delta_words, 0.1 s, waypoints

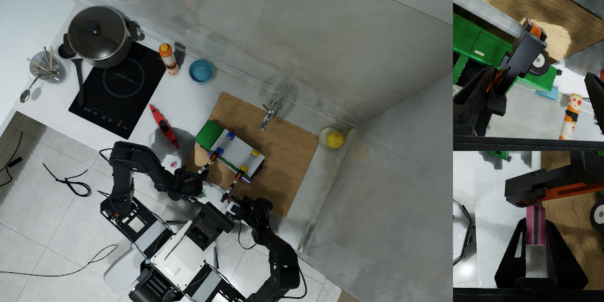R 31 1399 15, -57 63 53, 55 -19 81, 18. L -116 1374 142, 35 75 55, -94 31 18, 93. Camera 1458, 1 99 16, 100 -1 0

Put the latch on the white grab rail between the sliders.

R right 3 near 2 tipaway 0 close 18 L left 1 down 1 away 1 tipaway 1 tipleft 1 close 1
